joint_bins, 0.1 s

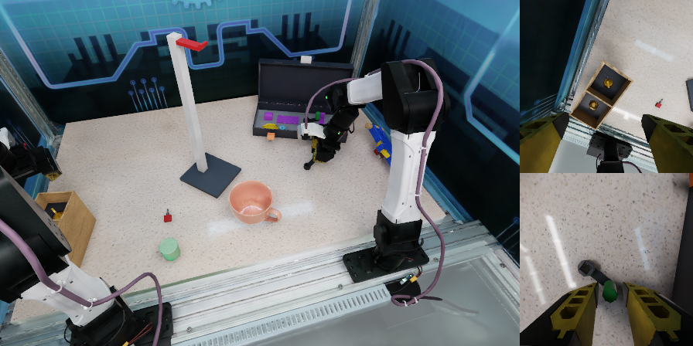R joints -4 114 73 -45 -21 -79, 373 -275 25, 10 36 -93, 97 -26 0, 34. L joints 28 83 86 -78 2 5, 261 435 228, 23 10 -97, 37 -93 0, 93. Camera -225 73 694, 64 -17 -75, -26 -96 0

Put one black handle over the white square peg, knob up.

128 128 129 127 128 128 93 128 128 128 128 128 128 255
